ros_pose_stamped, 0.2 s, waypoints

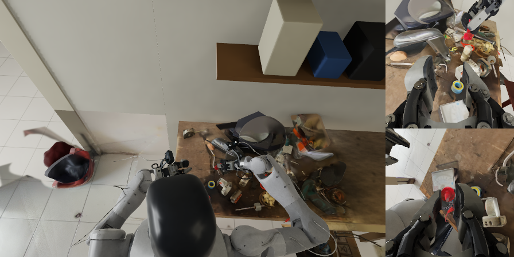R 409 -206 216, 30 69 -66, 44 -71 -55, 15. L 411 -46 207, 31 -95 4, -92 -29 25, 35. Camera -89 -23 1294, 56 -3 -83, -2 -100 3
right_pose: {position: {x: 0.4089, y: -0.2059, z: 0.2157}, orientation: {x: -0.897, y: -0.161, z: -0.227, w: 0.345}}
right_gripper: {position: 0.0151}
left_pose: {position: {x: 0.4108, y: -0.0458, z: 0.2066}, orientation: {x: 0.608, y: -0.334, z: 0.524, w: 0.494}}
left_gripper: {position: 0.0350}

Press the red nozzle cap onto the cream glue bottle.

right_pose: {position: {x: 0.4013, y: -0.2333, z: 0.2086}, orientation: {x: -0.913, y: -0.148, z: -0.241, w: 0.295}}
right_gripper: {position: 0.0000}
left_pose: {position: {x: 0.4108, y: -0.0458, z: 0.2067}, orientation: {x: 0.607, y: -0.335, z: 0.524, w: 0.494}}
left_gripper: {position: 0.0364}
